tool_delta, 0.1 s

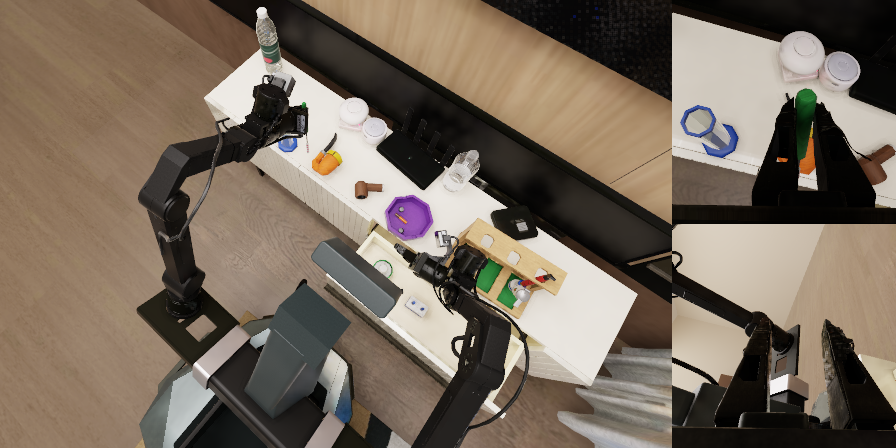R 161 843 227, -85 -5 53, 9 97 24, 28. L -81 720 559, 46 51 73, 88 -16 -45, 12. Camera 1140, 0 94 33, 100 0 0

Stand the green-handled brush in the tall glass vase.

R500500500500500500501 L535445498523520502488
